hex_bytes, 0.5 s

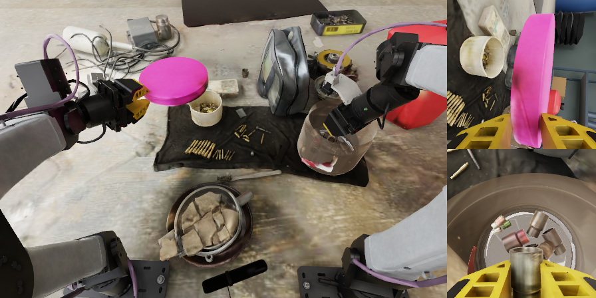R 258 446 405, -26 90 35, 82 1 57, 20. L -185 360 422, 63 31 71, 20 -95 24, 23. Camera 548, -2 80 60, 100 2 0

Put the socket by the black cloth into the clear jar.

77C8069417F68057EFFFF800800800800800800FFF
